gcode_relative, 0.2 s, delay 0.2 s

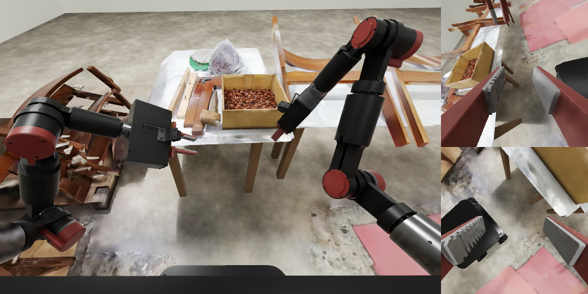R 537 -185 191, 21 25 -95, 76 -64 0, 70. L 455 80 211, 27 -76 -58, -91 0 -42, 32. Base. Head 0 47. Camera 104 -1 580, 68 1 -73, 0 -100 -1

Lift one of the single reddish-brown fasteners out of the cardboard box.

T2 G91 G1 X0.0 Y0.0 Z0.0 A0.0 B0.0 C0.0 S31.1
M100 (base) 10.2 -0.6 0.1
